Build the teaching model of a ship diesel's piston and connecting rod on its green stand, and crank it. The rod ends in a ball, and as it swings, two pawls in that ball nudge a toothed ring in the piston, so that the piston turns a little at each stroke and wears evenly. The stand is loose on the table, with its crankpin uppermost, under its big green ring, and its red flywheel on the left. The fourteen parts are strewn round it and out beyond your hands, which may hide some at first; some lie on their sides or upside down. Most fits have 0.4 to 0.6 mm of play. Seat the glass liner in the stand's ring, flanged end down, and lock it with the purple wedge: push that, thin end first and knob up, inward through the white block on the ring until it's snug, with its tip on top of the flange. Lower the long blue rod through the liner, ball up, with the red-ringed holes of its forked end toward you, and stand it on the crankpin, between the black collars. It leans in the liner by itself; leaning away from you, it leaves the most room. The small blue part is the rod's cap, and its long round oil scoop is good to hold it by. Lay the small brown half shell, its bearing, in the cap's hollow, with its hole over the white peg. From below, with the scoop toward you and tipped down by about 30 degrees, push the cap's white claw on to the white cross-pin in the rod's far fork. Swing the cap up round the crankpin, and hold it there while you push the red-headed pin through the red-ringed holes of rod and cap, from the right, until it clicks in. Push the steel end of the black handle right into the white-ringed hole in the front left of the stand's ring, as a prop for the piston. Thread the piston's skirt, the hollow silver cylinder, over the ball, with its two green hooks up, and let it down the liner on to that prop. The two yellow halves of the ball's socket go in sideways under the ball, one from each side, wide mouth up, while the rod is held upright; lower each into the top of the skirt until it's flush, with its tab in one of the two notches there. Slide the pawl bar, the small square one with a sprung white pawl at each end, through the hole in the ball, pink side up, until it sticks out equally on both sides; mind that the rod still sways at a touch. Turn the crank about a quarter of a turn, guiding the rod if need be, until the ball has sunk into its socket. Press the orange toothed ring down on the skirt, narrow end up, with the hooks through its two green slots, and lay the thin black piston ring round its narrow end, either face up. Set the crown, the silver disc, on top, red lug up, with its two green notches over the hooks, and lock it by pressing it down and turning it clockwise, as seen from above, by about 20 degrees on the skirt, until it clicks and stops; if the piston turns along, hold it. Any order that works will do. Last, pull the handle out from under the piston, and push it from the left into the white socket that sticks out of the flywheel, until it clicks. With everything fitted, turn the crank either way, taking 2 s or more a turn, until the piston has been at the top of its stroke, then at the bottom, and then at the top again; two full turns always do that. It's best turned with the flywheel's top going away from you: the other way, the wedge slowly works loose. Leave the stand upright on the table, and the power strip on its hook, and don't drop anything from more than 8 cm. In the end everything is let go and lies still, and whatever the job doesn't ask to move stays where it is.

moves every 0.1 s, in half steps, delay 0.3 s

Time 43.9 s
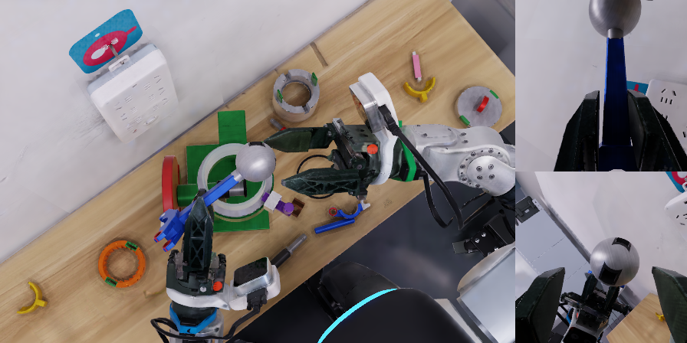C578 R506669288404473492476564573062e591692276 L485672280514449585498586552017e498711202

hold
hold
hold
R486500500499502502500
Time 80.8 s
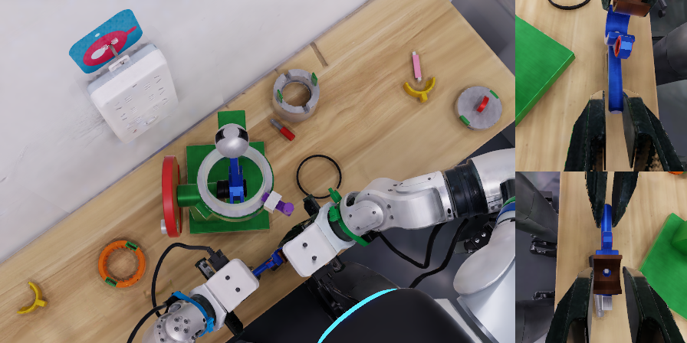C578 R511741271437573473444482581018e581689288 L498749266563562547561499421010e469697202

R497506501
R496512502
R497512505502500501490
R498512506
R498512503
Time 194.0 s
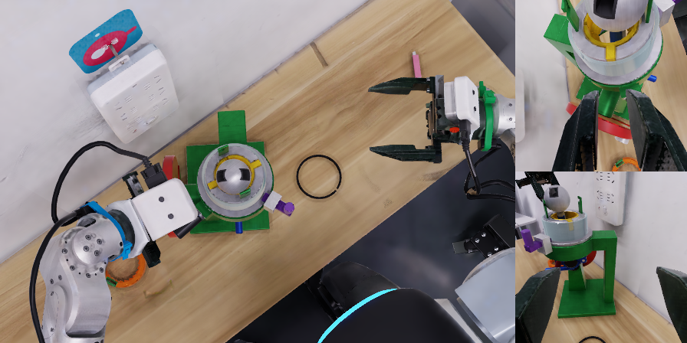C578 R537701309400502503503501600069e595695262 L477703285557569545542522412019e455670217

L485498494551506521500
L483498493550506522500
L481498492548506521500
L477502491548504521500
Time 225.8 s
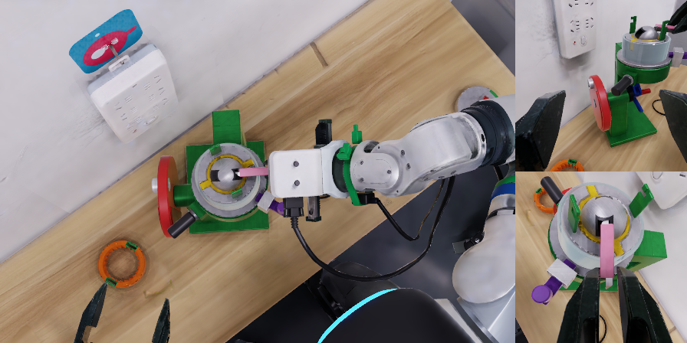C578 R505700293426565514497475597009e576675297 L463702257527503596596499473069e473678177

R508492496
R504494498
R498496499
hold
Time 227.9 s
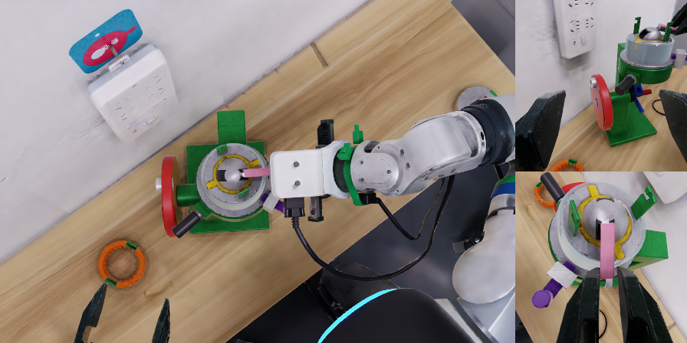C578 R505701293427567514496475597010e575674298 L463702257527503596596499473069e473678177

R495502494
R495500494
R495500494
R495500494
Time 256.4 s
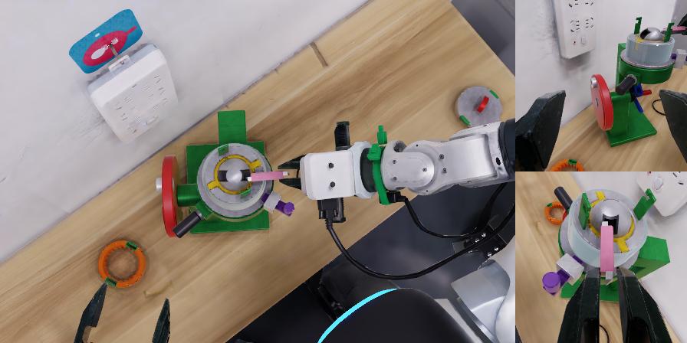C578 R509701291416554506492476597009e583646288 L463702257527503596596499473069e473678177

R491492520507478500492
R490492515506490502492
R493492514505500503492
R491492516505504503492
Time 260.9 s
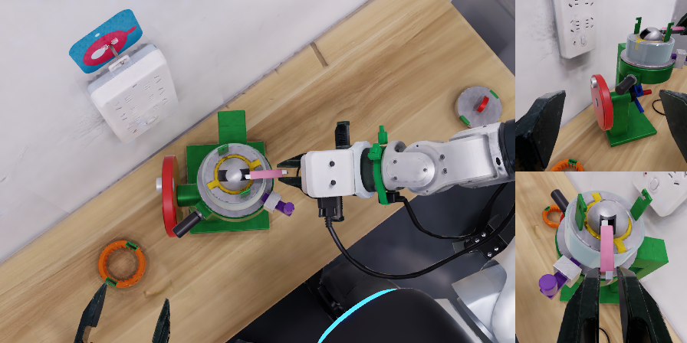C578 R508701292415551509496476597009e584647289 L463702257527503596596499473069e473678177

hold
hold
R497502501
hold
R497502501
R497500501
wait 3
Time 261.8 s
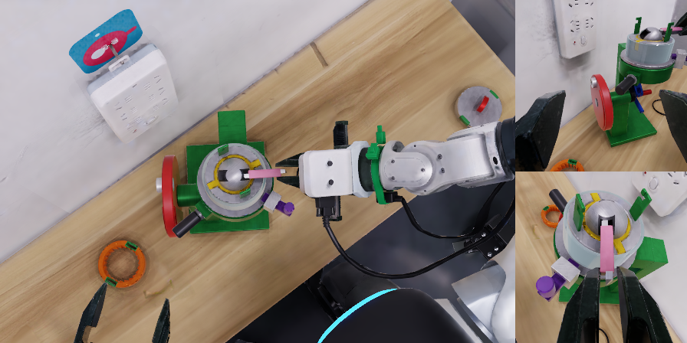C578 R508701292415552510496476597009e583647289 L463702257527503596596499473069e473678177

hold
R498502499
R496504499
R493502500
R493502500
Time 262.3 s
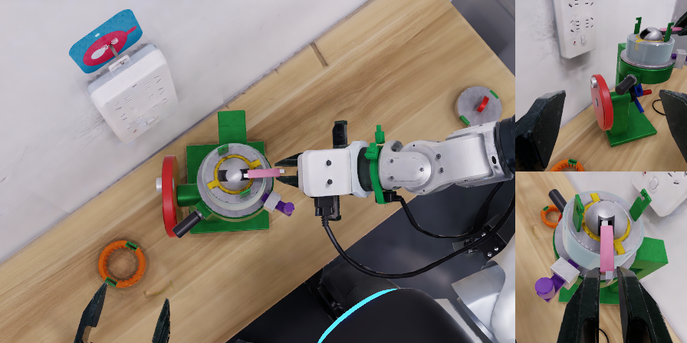C578 R507701292415552510496476597009e583647289 L463702257527503596596499473069e473678177

R493502500
R493502500
R496502499
hold
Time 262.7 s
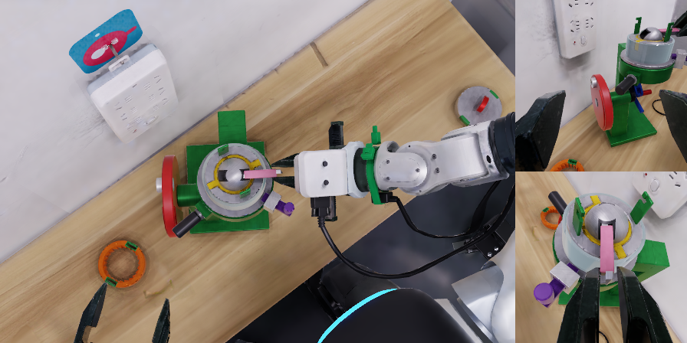C578 R506701292415551510496476597009e581647290 L463702257527503596596499473069e473678177

hold
hold
R496500499
R488500499
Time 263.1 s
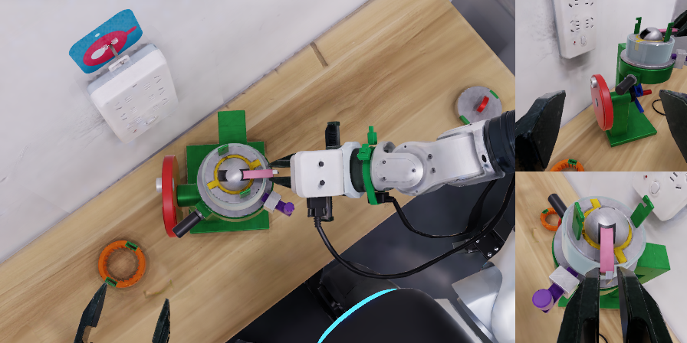C578 R505701292415551510496476597009e580647291 L463702257527503596596499473069e473678177

R490500500
R490500500
R488500499
R488500499
R500500500500500500491
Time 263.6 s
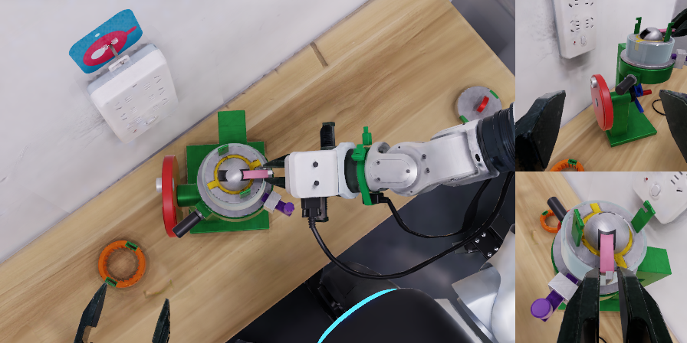C578 R504701292415551510497476597009e579647291 L463702257527503596596499473069e473678177

R500500500
R501500498
hold
hold
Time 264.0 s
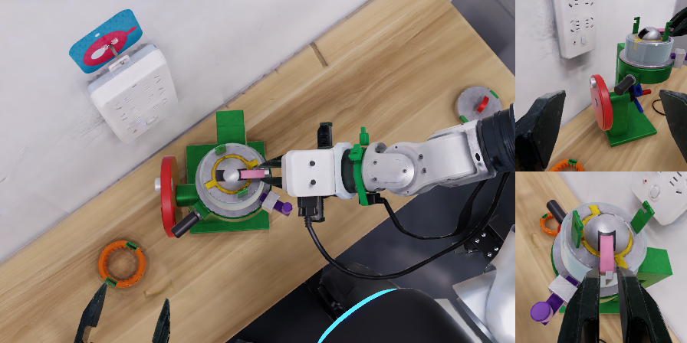C578 R503701292414551510498478597009e580650292 L463702257527503596596499473069e473678177

hold
R499496497
R499494497
R497494498
R492496497
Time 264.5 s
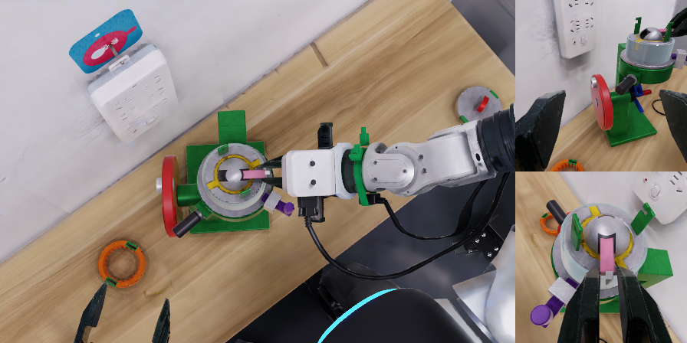C578 R503701292415551510498477597009e580650292 L463702257527503596596499473069e473678177

R488496496
R487496498
R486494500
R493494500
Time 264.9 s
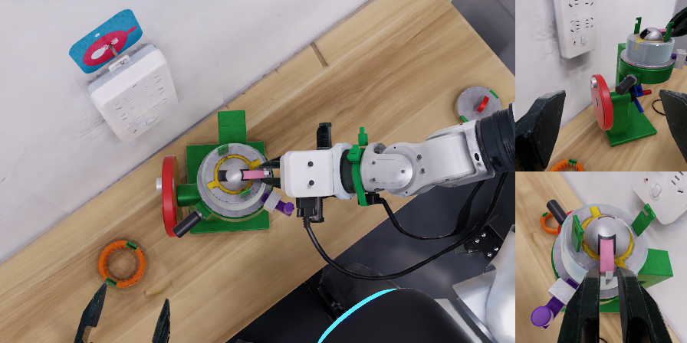C578 R503701292415552510498477597009e579650292 L463702257527503596596499473069e473678177

R500500500500500500492
hold
hold
hold
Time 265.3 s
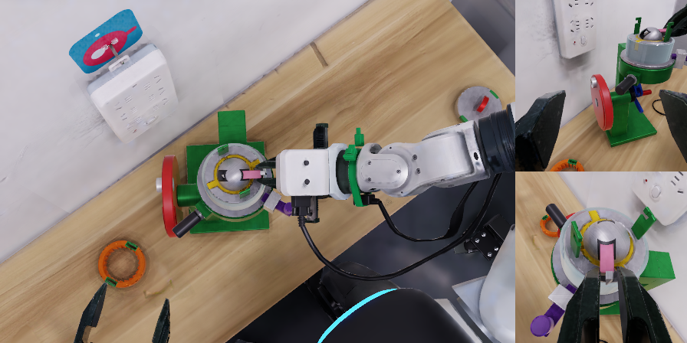C578 R501701292415552510499479598009e580653292 L463702257527503596596499473069e473678177

hold
R501500498503498499508
R501498498
R501496498506498499500
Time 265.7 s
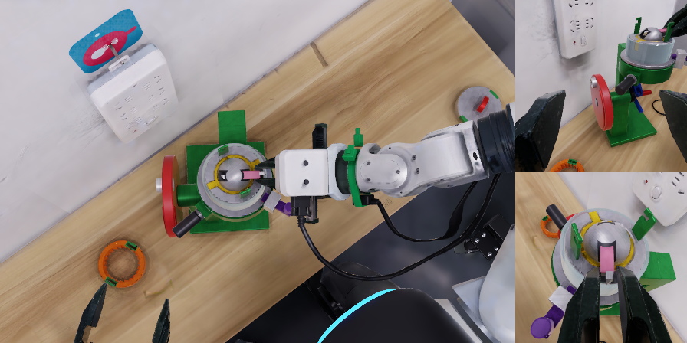C578 R501701292415551510499479598009e580653292 L463702257527503596596499473069e473678177

R501496498506496499500
R498496499
R498496499
R496496499
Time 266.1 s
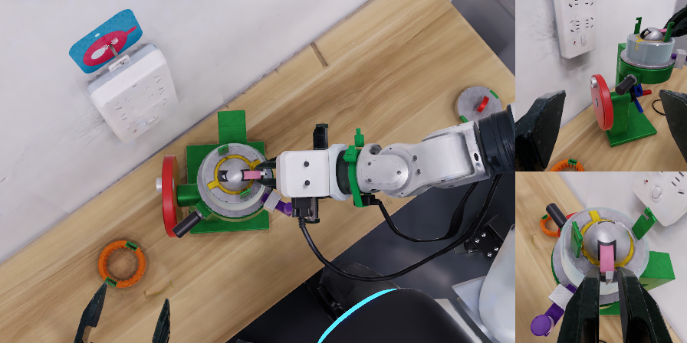C578 R502701292415552511499478597009e580653292 L463702257527503596596499473069e473678177

R494496501
R493496500
R490496500
R493496500
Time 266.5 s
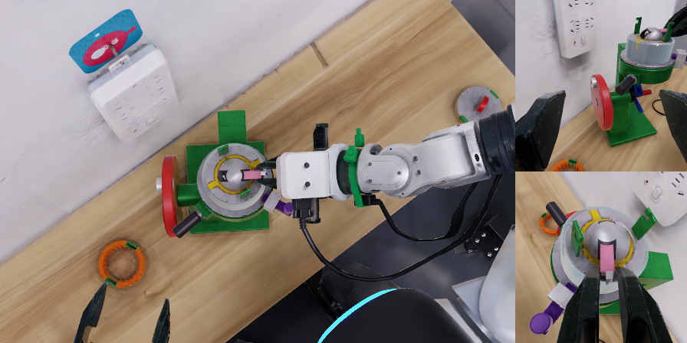C578 R502701292415552511498476597009e580653292 L463702257527503596596499473069e473678177

R494496501
R494494501
R496496499
R497496501
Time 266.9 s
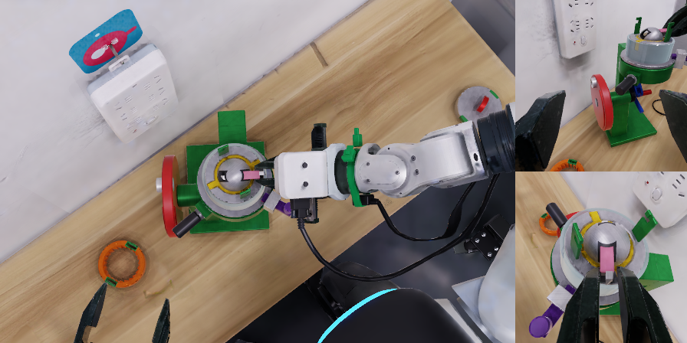C578 R501701292415552510497476597010e580654292 L463702257527503596596499473069e473678177

R497496501
R497496501
R497496501
hold
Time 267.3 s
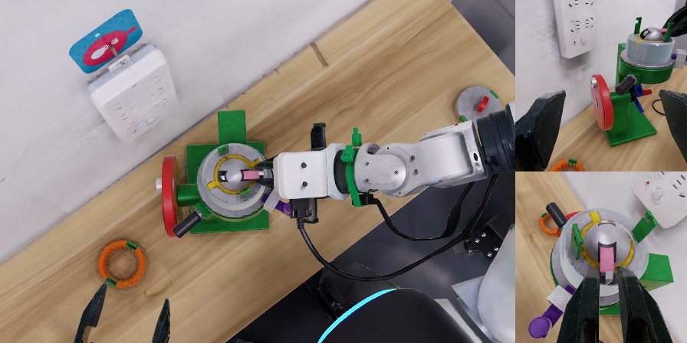C578 R501701292415552510497476597010e580654292 L463702257527503596596499473069e473678177

hold
R498498499498500503490
hold
R500500500498500503514
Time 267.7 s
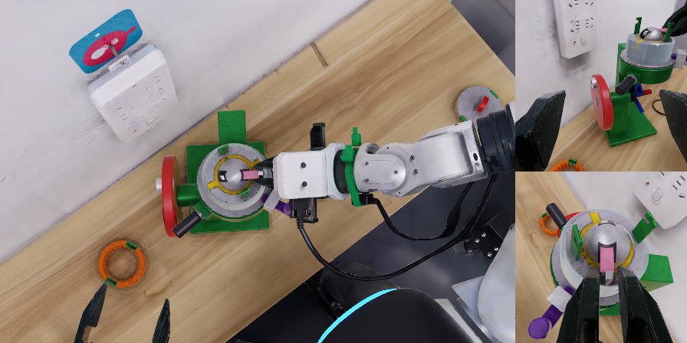C578 R501701292415552510497476597010e580654292 L463702257527503596596499473069e473678177

R499498502501500503506
R503504502
R508512506502502494500
R507512505
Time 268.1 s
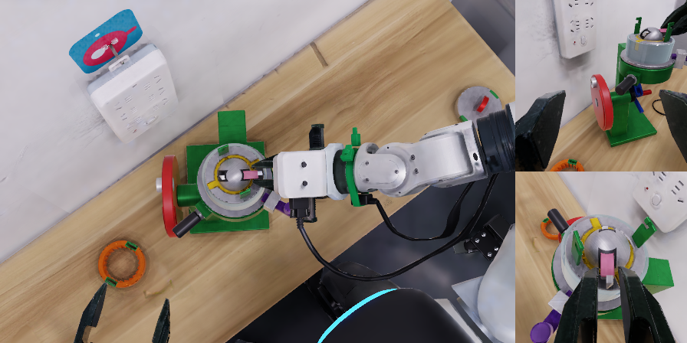C578 R500700291414549509497477597015e580654292 L463702257527503596596499473069e473678177

R506510502
R502504501
R510504500498498499500
R517502500499494497500
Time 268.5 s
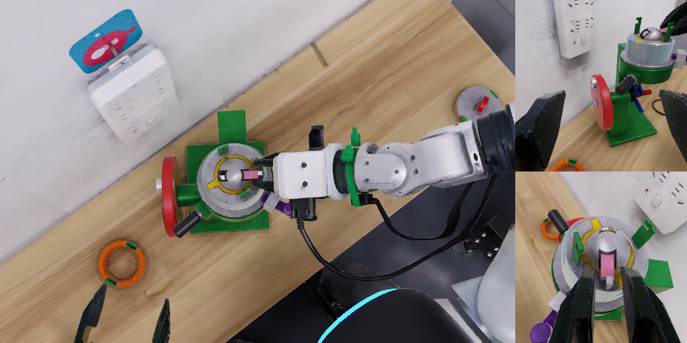C578 R500700291414550509497477597015e580654292 L463702257527503596596499473069e473678177

R523500499499492497500
R521498495500490500500
R513498492500492500500
R505498493499494502485
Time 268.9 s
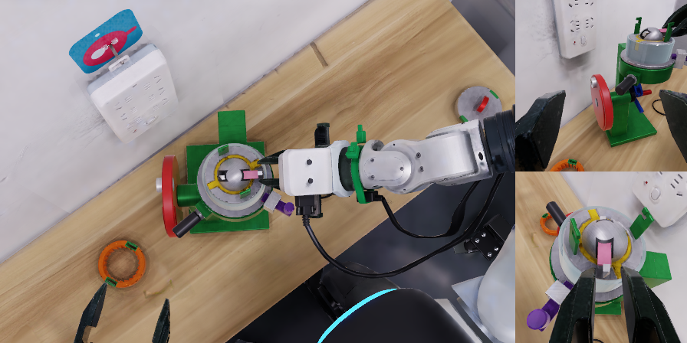C578 R503701292415552509496477597015e582654291 L463702257527503596596499473069e473678177

R500498493497496501485
R498498496
hold
hold
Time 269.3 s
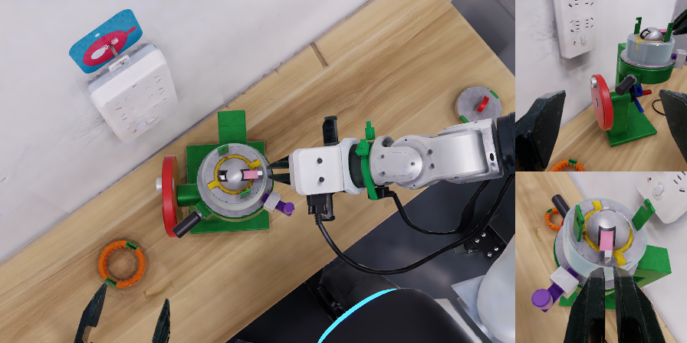C578 R505701292415552506492477597002e584653290 L463702257527503596596499473069e473678177

hold
R494498498
R491498499
R487498501
R486498503
R485498504
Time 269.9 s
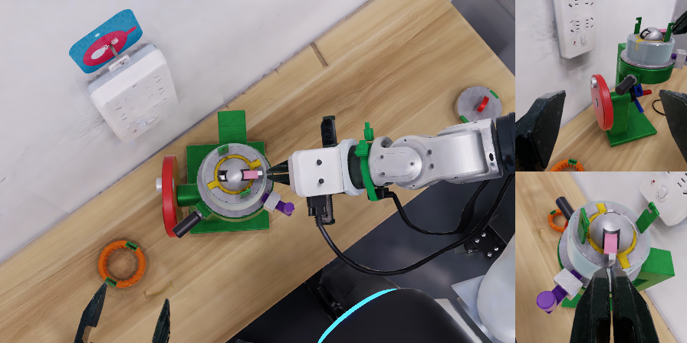C578 R505701291415552504491477597000e584653290 L463702257527503596596499473069e473678177

R487498505
R491498503
R495496504
R498496503
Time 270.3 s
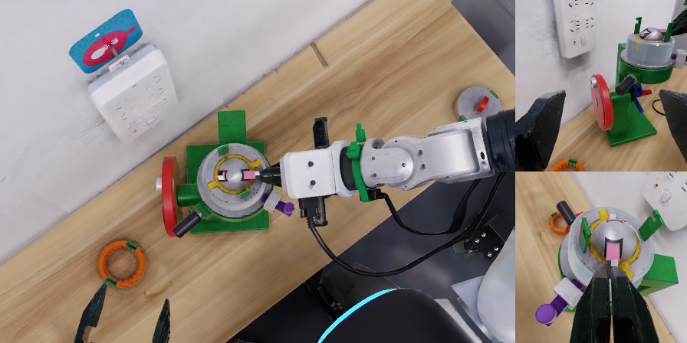C578 R502701291415552504491478597000e582654291 L463702257527503596596499473069e473678177

R498496503
R498496503
R499496502
hold
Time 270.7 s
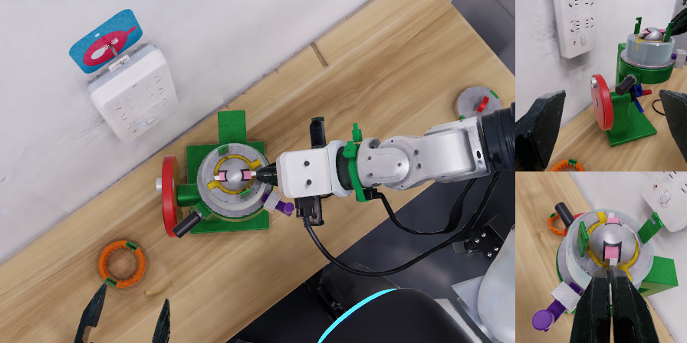C578 R502701291415552504491478597000e581654292 L463702257527503596596499473069e473678177

hold
hold
R499500502
R498502503
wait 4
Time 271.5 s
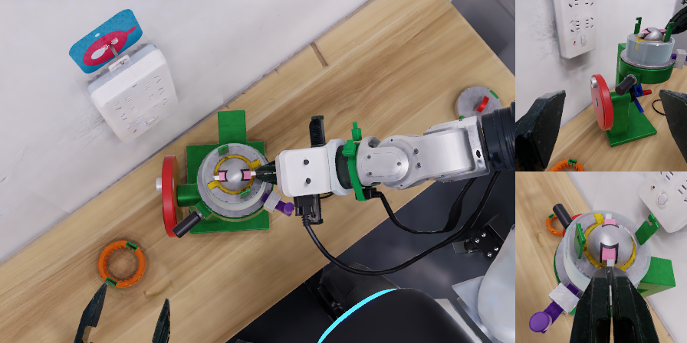C578 R501701292415552505492477597000e581654292 L463702257527503596596499473069e473678177

R518498498
R536496498
R558490494501492496540
R561484486501484496540
R556484485501482496540
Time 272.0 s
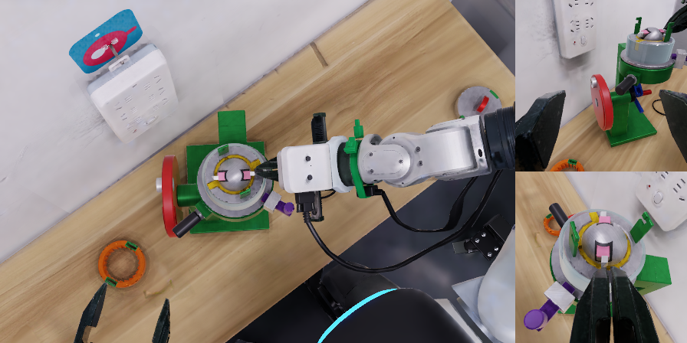C578 R503700293414551506493477597000e583653291 L463702257527503596596499473069e473678177

R544484482499482497540
R536488483498484496526
R529492486498486496511
R524494490499490497500
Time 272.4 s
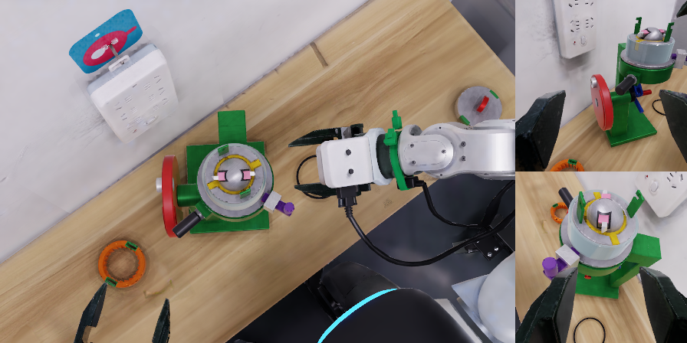C578 R513697293415553502488477596051e591649284 L463702257527503596596499473069e473678177

R522496493499492497500
R518496495499494497500
R516498494499494497500
R517498497
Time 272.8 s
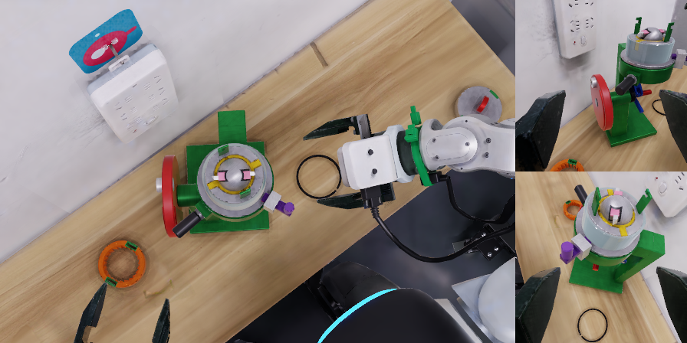C578 R518695292416554496481477595069e595648279 L463702257527503596596499473069e473678177

R518496498499496497500
R514500497
R508502498
R503504499
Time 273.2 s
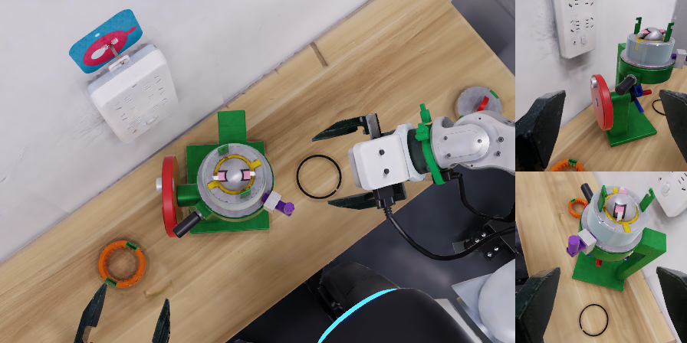C578 R521693291416555494478477595069e597647277 L463702257527503596596499473069e473678177

R502504501
R502504501
R503504502
R504504501
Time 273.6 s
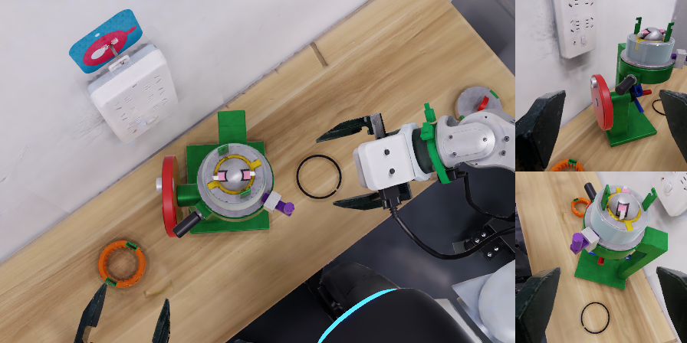C578 R522693291417555493477477595069e597647276 L463702257527503596596499473069e473678177

R503502499
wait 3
R502500504e501500498
R507498515503504502500e503500495
R516492533508508503500e508502488
R526486550511514505500e514506480
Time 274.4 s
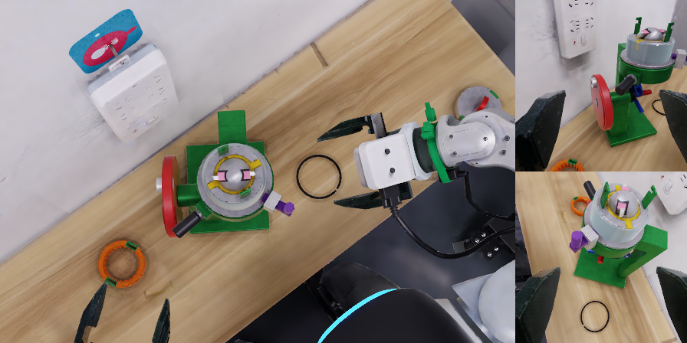C578 R522693291417555493477477595069e598647276 L463702257527503596596499473069e473678177

R538482565511518505500e519510476
R549482573511522505500e522516472
R561482576510524507500e523522470
R571484576508528510500e526532467
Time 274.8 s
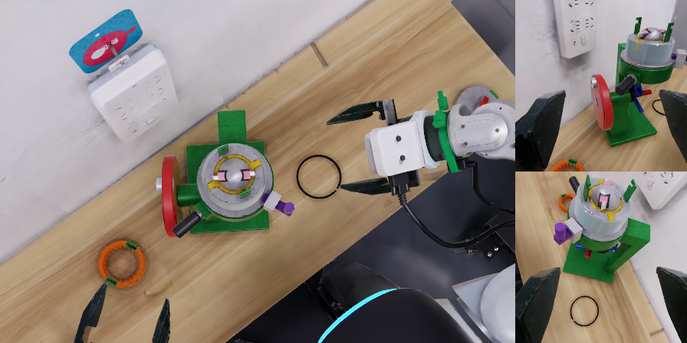C578 R525691297416554500483473595069e599647273 L463702257527503596596499473069e473678177

R579490572504528515500e524542465
R583498562502528518500e522552469
R583514552496526519500e517562473
R573528538492520522500e511570481
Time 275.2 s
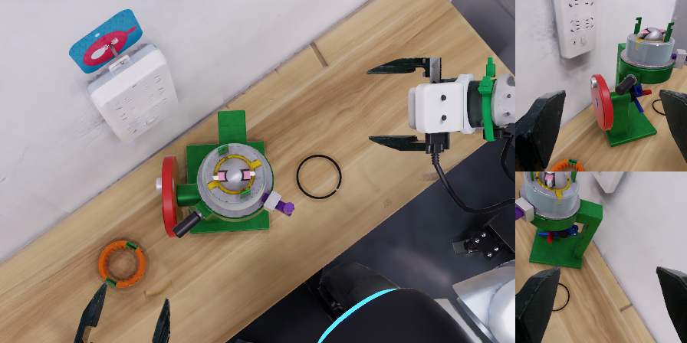C578 R536687310413547517500465594069e604652267 L463702257527503596596499473069e473678177

R558544525487514525500e502576489
R540562513482508526500e493580495
R518572503479500527500e486582503
R493578493479492527500e479580510
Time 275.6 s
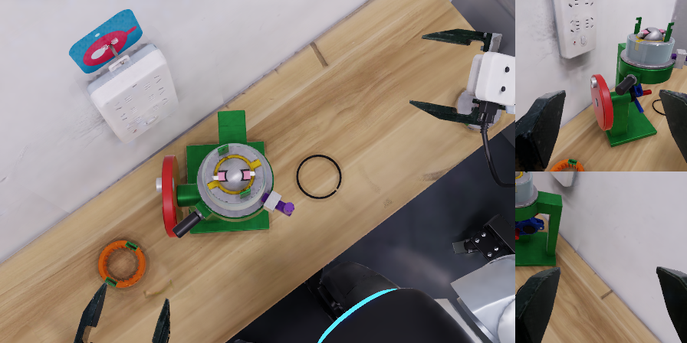C578 R550688320411533532521468592069e606664262 L463702257527503596596499473069e473678177

R473580483479486524500e470574516
R454574475480480522500e466568518
R443566470480476518500e464560521
R436556466484474516500e462550523
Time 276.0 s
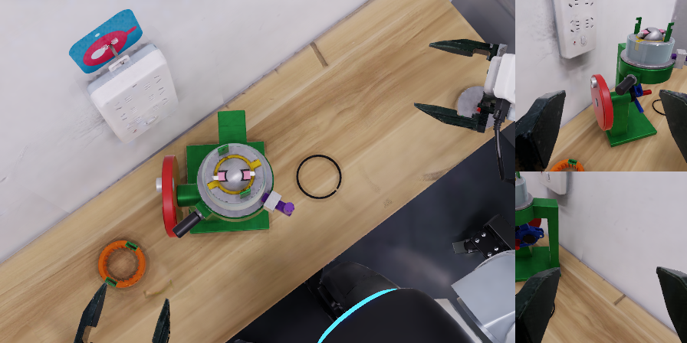C578 R552699321406518530527483595069e604680262 L463702257527503596596499473069e473678177

R437546464486474513500e465540522
R443536466490474510500e469530520
R455522474494478508500e476520517
R472514481498486503500e485510511
